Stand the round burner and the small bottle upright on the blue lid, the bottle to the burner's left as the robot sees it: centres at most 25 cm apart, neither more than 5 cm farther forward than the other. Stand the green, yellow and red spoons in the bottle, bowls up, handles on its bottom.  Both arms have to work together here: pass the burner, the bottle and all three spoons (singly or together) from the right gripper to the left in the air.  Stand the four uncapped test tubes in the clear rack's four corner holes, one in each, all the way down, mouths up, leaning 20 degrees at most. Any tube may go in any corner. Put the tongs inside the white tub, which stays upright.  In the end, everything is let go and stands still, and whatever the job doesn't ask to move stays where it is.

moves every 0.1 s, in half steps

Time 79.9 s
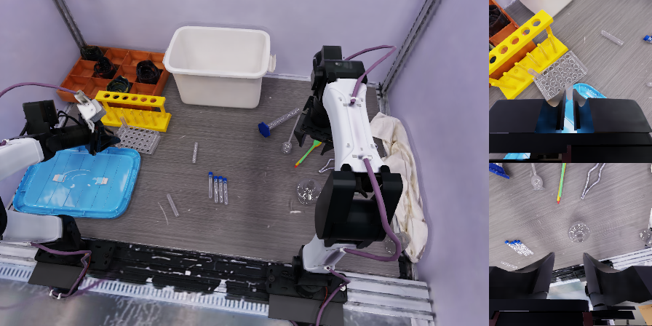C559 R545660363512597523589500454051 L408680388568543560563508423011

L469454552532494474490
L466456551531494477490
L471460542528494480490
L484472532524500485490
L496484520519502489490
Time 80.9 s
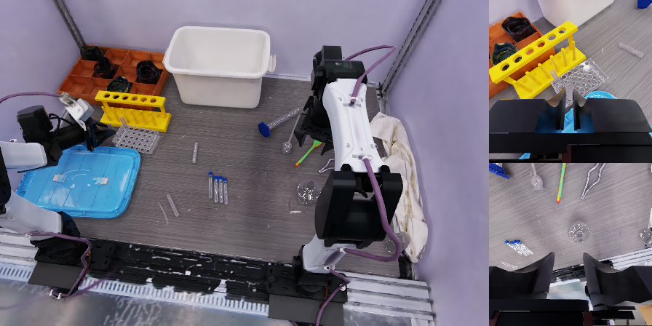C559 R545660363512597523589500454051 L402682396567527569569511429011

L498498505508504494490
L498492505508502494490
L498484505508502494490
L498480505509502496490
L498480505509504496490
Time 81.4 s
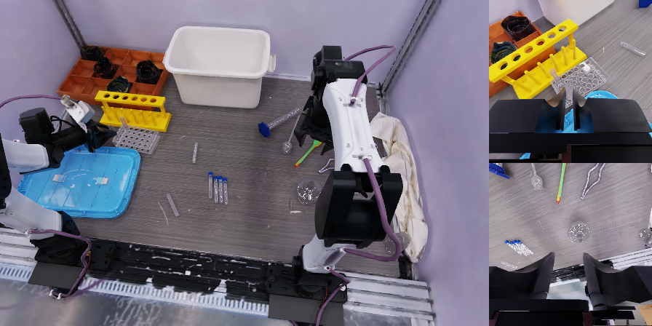C559 R545660363512597523589500454051 L402684396567526569569511429011

L497482503506504495490
L499484503506504495490
L499486503505502496490
L501490502
L500494500
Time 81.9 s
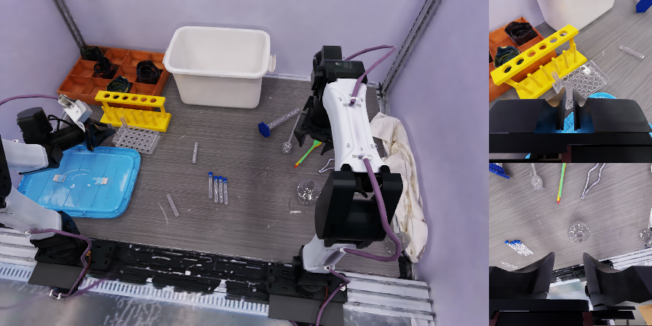C559 R545660363512597523589500454051 L402682397568523569569512428011

hold
hold
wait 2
L498506501
L494512501496500502490
L494514501
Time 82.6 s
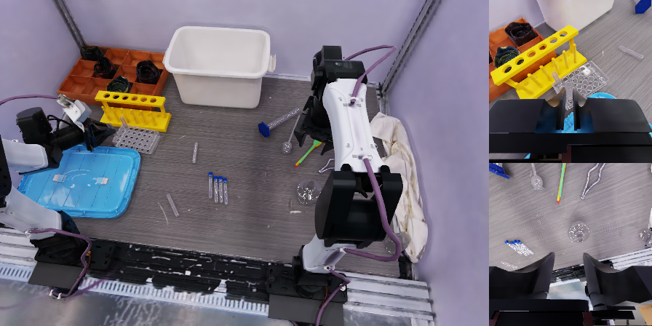C559 R545660363512597523589500454051 L401682397568523569569511428011

L495516503496500500490
L499514503
L499512503496502502490
L500508504498502501490
L498508505
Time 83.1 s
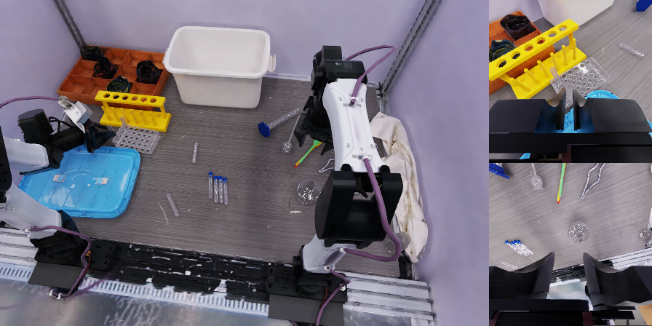C559 R545660363512597523589500454051 L401685396569524569569507428011

L498510505496502502490
L497510508
L497502508
L497500508
L497498508
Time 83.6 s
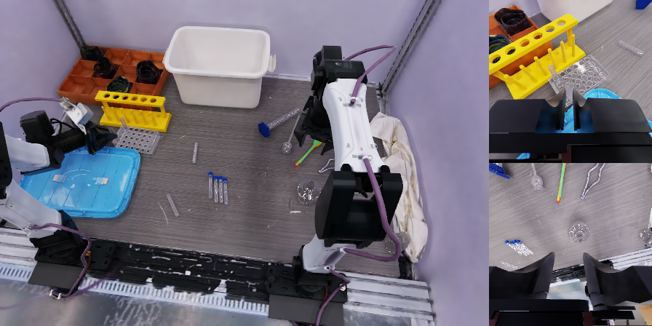C559 R545660363512597523589500454051 L401687396569525568569505428011

L497496508
L497496508
L497496508
L497496508
L500498504
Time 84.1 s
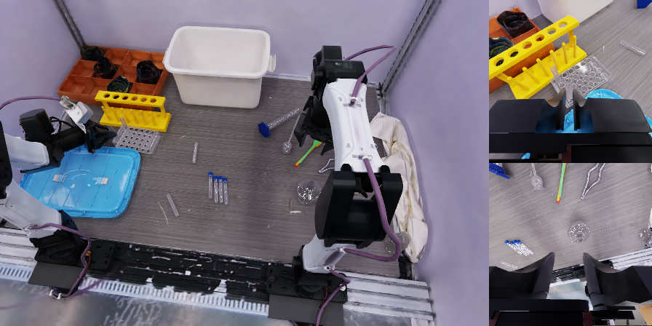C559 R545660363512597523589500454051 L401686397569525568569507428011

L500500500
hold
hold
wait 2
L499506503497498499490
L499512503495498498490
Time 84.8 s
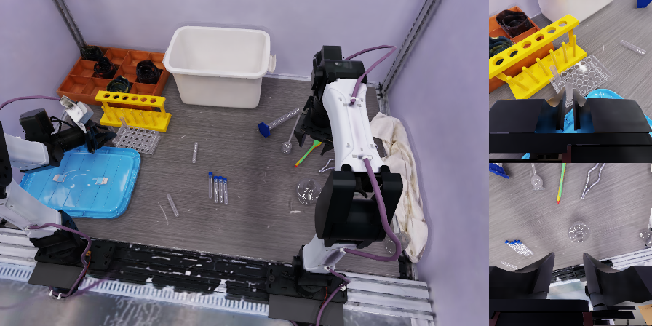C559 R545660363512597523589500454051 L401687397569526567568507427011

L498520505492500497490
L499522507492500497490
L499520507492500497490
L499518503494500496490
L499518503494500496490
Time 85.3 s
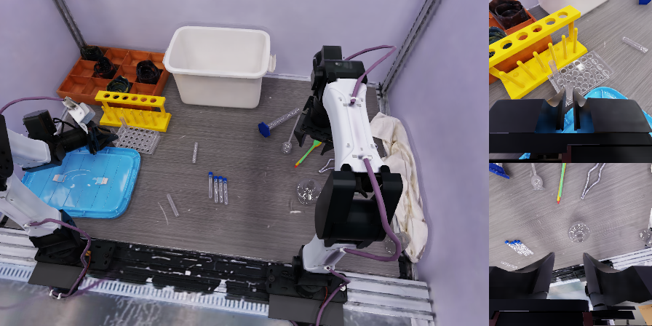C559 R545660363512597523589500454051 L400691398569528566569502427011

L499518503494500496490
L500512504
L500504504
L500500504
hold
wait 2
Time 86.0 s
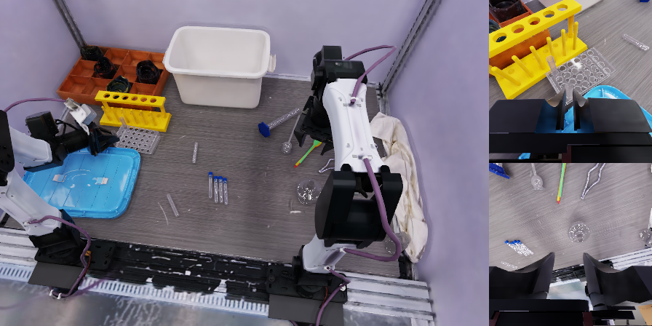C559 R545660363512597523589500454051 L400693398570529565568499427011

hold
hold
hold
hold
hold
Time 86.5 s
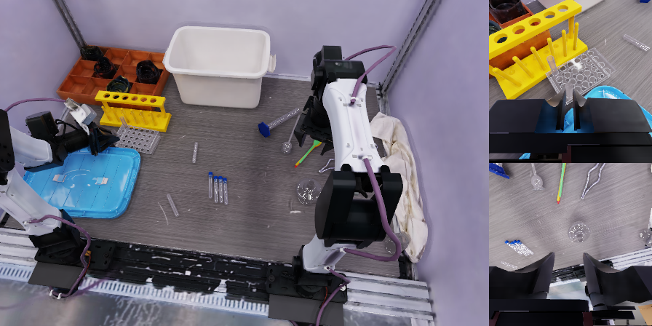C559 R545660363512597523589500454051 L400693398570529565568500427011

hold
L500498500498498501522
L500498500498498501522
L499500498498498501520
L498500501
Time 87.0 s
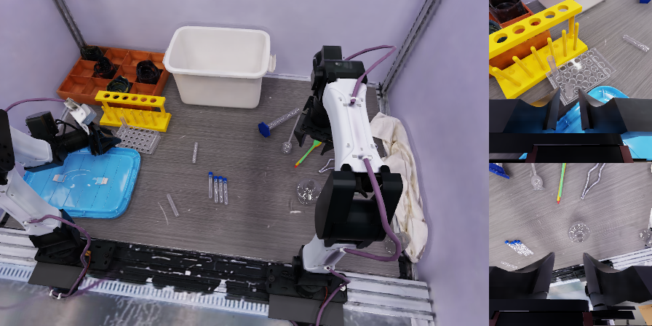C559 R545660363512597523589500454051 L400693398570529566569499427032

L498498501
hold
hold
L498484501505500502500
L497468503511500504500
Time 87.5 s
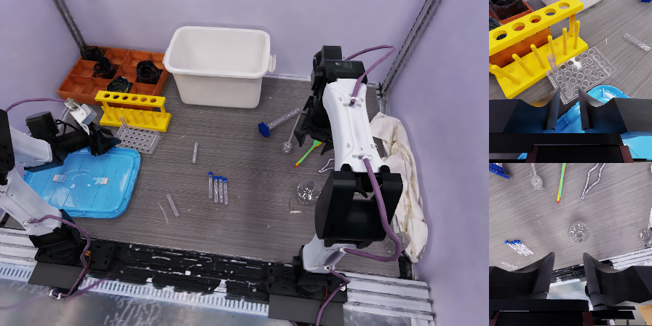C559 R545660363512597523589500454051 L400693398569529566569499428032

L500442504519500507500
L502424504523500507500
L518432483507492506500
L534448460488484503500
L554480440467478500500
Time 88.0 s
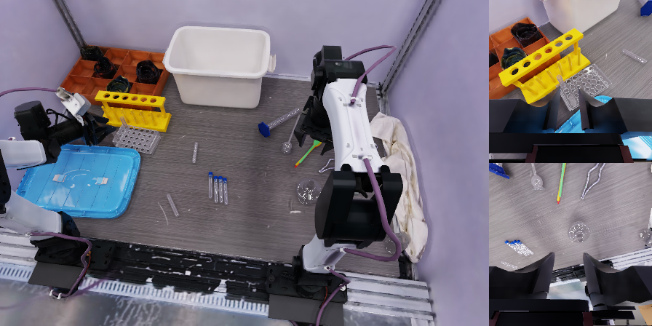C559 R545660363512597523589500454051 L402676398565525571571511431032

L565514426450472497500
L566552432438464495500
L565574441432458496500
L565580455436454501500
L562576467443450506500
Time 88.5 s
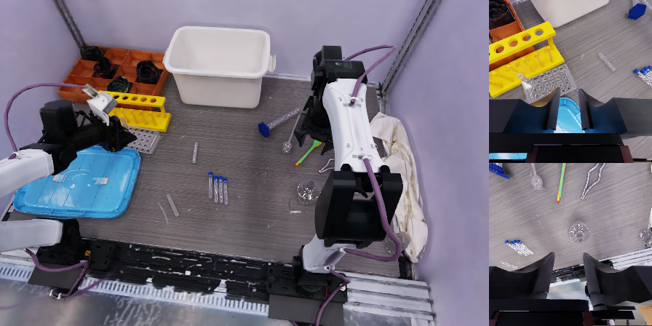C559 R545660363512597523589500454051 L420678387557545569579493440032

L535554484461456507500
L533538500473454508500
L538528511480452509500
L535522515486460509500
L550522512491462509500
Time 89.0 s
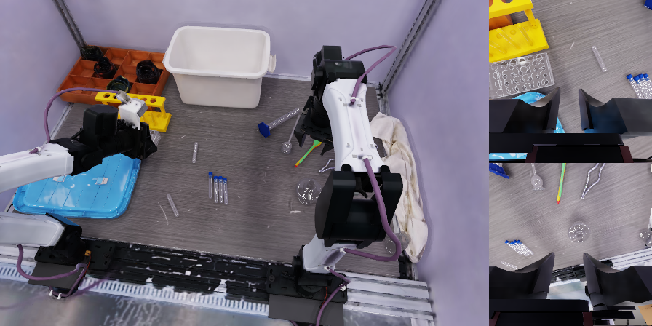C559 R545660363512597523589500454051 L433685383541560568589489456032

L547522516495456509500
L539518517500460509500
L553518515505462506500
L550516519510458507500
L541512523511462506500
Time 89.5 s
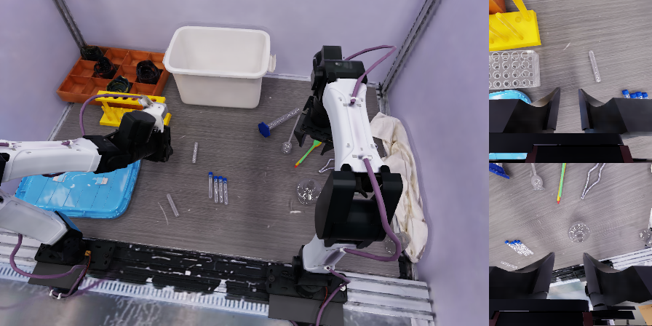C559 R545660363512597523589500454051 L444690383525564573596495472032

L550510519515466504500
L542506520519466502500
L546506523522466501500
L535502519520474500500
L527498521521476497500
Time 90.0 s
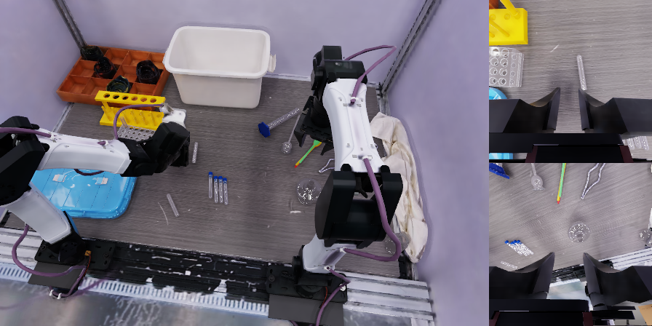C559 R545660363512597523589500454051 L453694384513561578599500484032

L523494520521478497500
L529494520522482496500
L529498515519484498500
L522498514518486496500
L518496516516486497500
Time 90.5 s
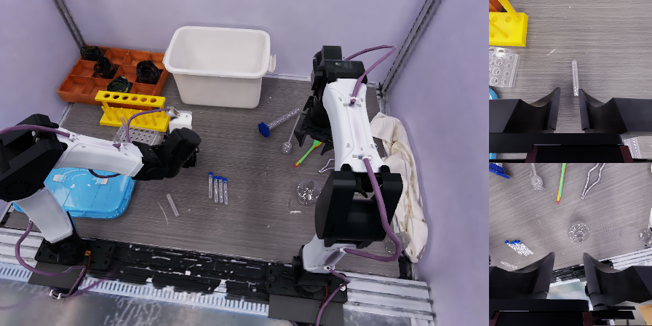C559 R545660363512597523589500454051 L458695385507555583600501491032

L519494513516488497500
L521496512516488497500
L518498511514490498500
L511498510513490499500
L504496509511492499500
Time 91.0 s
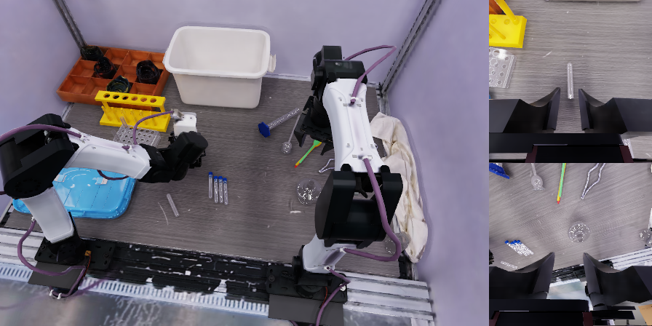C559 R545660363512597523589500454051 L460695386505552586600501494032

L502496510508492498500
L503496507508494498500
L503496507508494498500
L503498505506496499500
L502500504
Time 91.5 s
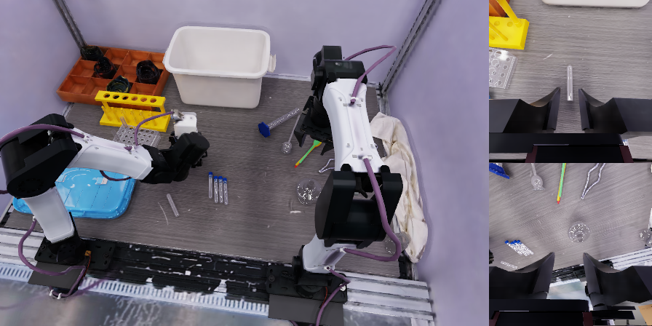C559 R545660363512597523589500454051 L461695386503549587600500496032

hold
hold
hold
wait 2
L500512500
L500524500
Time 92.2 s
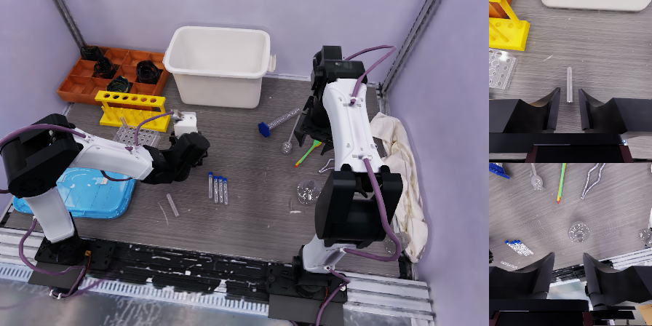C559 R545660363512597523589500454051 L461695387503548588600500497032

L500534500
L497540499
L495538498
L492532497
L489532494
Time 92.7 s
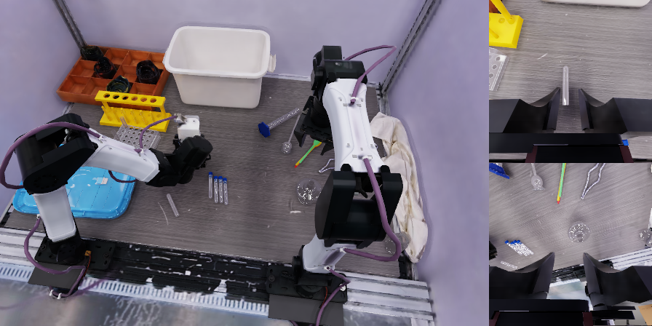C559 R545660363512597523589500454051 L463699388503547588600498497032

L486532493
L485536491
L482538490
L482534490
L482528490
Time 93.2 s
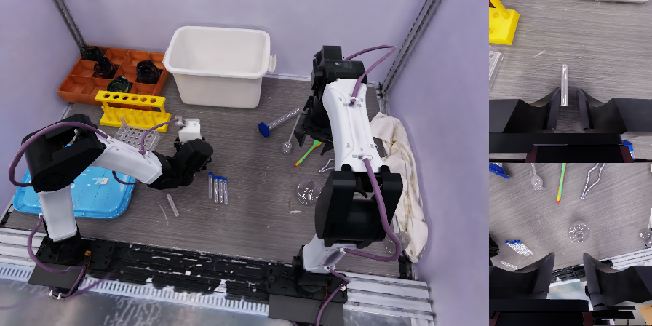C559 R545660363512597523589500454051 L463702388504547588600498497032

L482522490
L482518490
L482518489496500506500
L480520489496500506500
L482518490496500506500
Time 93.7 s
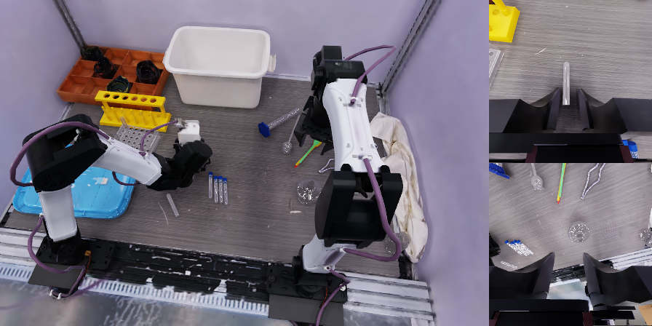C559 R545660363512597523589500454051 L462703388503547588600498497032

L489510494
L494506496
L494506496
L494506496
L494506496
L495506498
L495506498
L495506498
L494506496
L495506498
L497506497
L496506495498500501468
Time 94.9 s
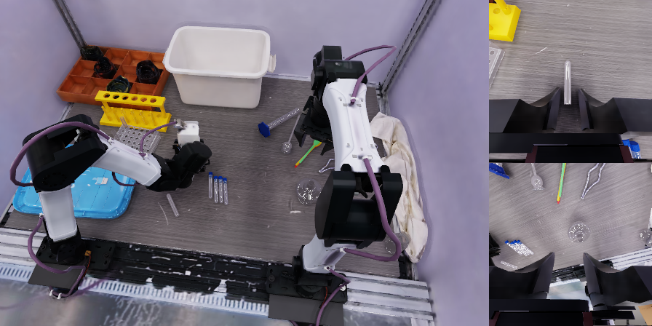C559 R545660363512597523589500454051 L461704387503547588600499497026

L496506495498500501468
L500506496498502501479
L501506497498502501489
L501506497498502501489
L499506498496502502489
L502494499499502498490
L504482500500502496490
L510458502505502491490
L513434505507504486490
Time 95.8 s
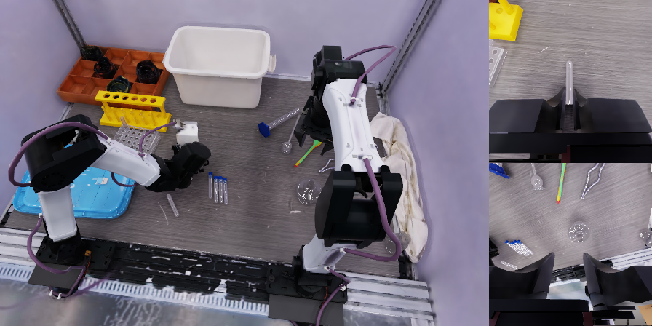C559 R545660363512597523589500454051 L460704387503547588600500497011

L509420511506508499490
L508406523507512510490
L506410528506516523490
L503418536505518531490
L502424539504520533490
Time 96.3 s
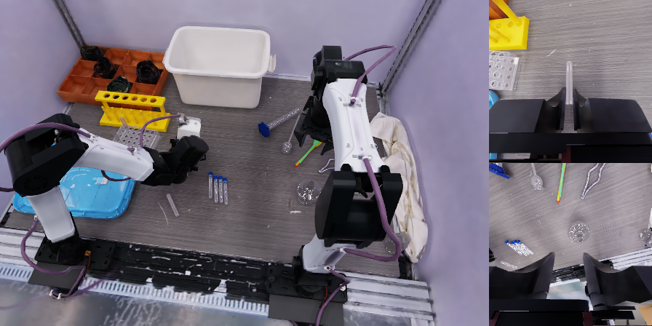C559 R545660363512597523589500454051 L457699386502552585598517488011

L500428538501520537490
L500426538501522537490
L502422539501522537490
L500422538501524537490
L499424536501524537490
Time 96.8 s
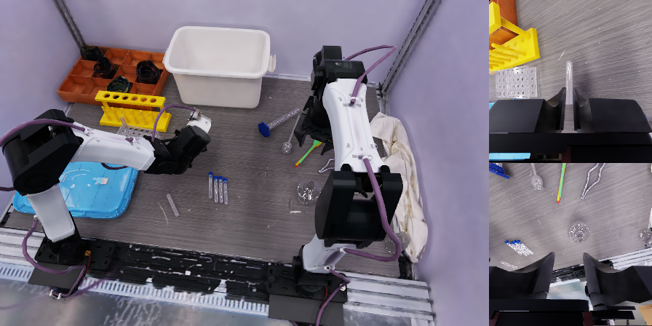C559 R545660363512597523589500454051 L452697388496560580586543472011

L497426537499524536490
L498426538499526536490
L499426540498526534490
L498430538498528534490
L497432537496528535490
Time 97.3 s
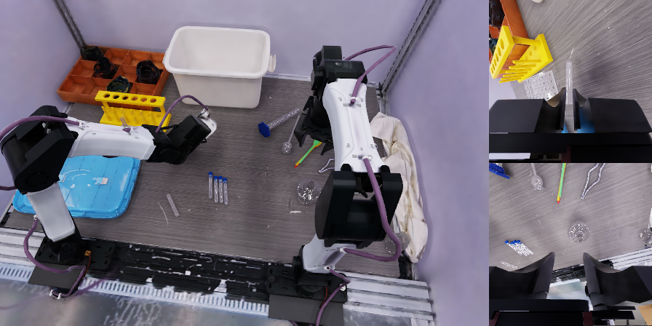C559 R545660363512597523589500454051 L448693390491566575564561454011

L495436537494528536490
L496436539494530534490
L496438539494530534490
L495444537492530535490
L494446536490532535490
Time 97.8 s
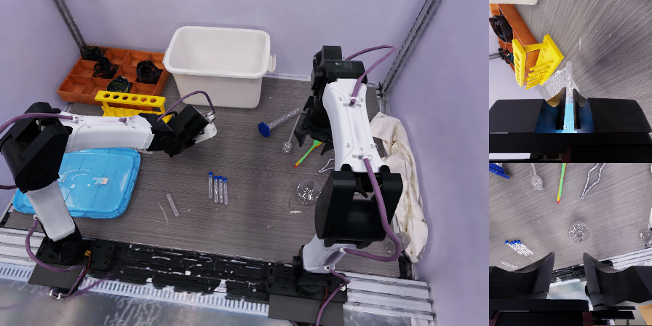C559 R545660363512597523589500454051 L443689392486571569537568437011

L495450537489532534490
L493454536487534534490
L493454536486534533490
L493454536485534534490
L493452538486536531490
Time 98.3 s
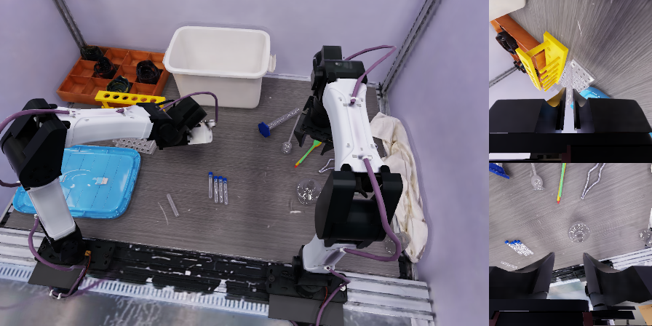C559 R545660363512597523589500454051 L438686394480577561507563423011

L493454538486536531490
L491454537483538530490
L493454536483538530490
L493454536482538528490
L492456535480538529490
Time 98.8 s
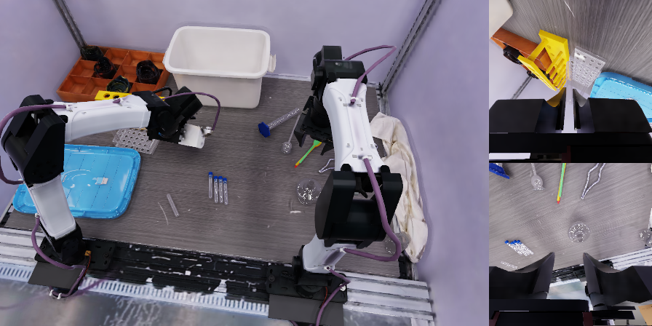C559 R545660363512597523589500454051 L433683396475582552478547415011

L490458535479540527490
L488458536479540527490
L487458534477542526490
L487456534476542524490
L489462534475542522490
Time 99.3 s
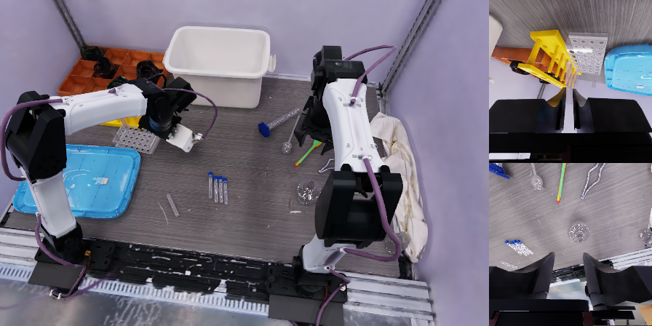C559 R545660363512597523589500454051 L428680398470586542452525416011

L486466533474542521490
L493484528483534515490
L503496525491524509490
L511502524499516503490
L512506521502510499490
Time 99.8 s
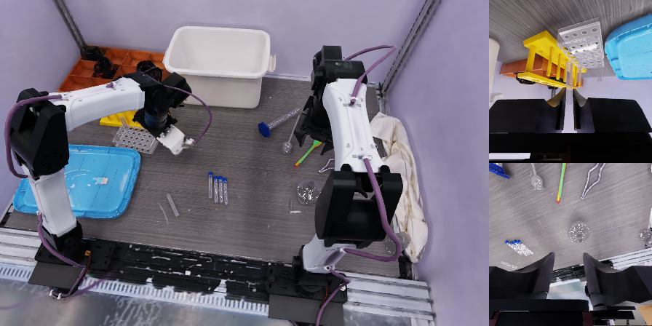C559 R545660363512597523589500454051 L425680400468588535438508422011

L510506522505506497490
L510506522507506497490
L511508524507504497490
L512508525508504494490
L513502527510502493490
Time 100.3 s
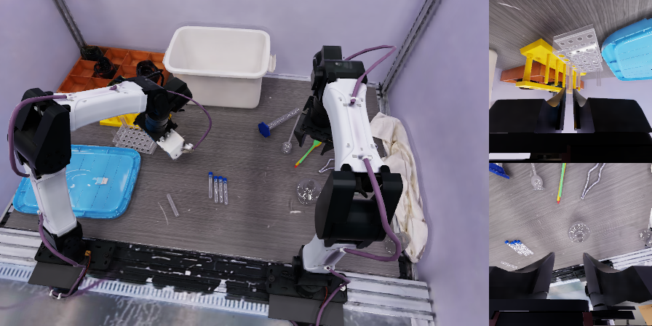C559 R545660363512597523589500454051 L424684399467588533436505423011

L513496527510502493490
L513488527510502493490
L513488527510502493490
L510486526510500493490
L510486526510500493490
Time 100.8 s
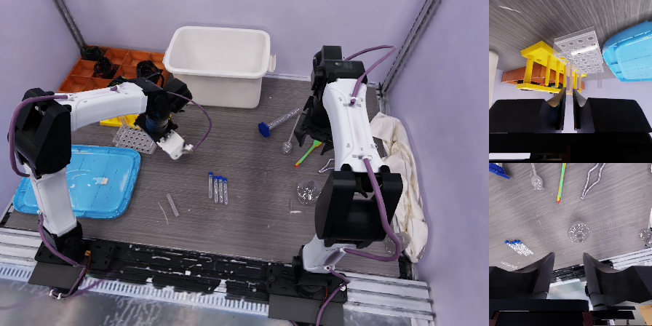C559 R545660363512597523589500454051 L425685399468588533436505424011

L509486524511500495490
L509488520509500496490
L509488516507500497490
L508488512
L503490507
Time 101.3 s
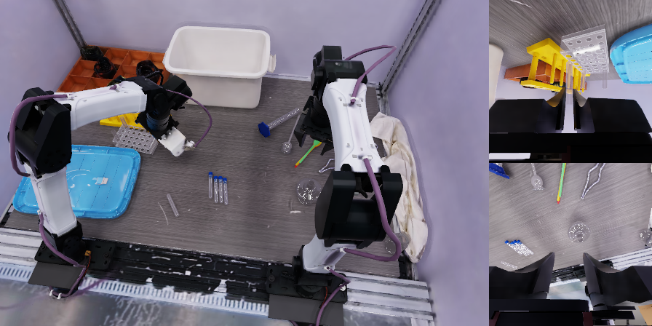C559 R545660363512597523589500454051 L426684402470588536436510424011

L502494504
hold
hold
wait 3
L498506501497500503490
L498512501
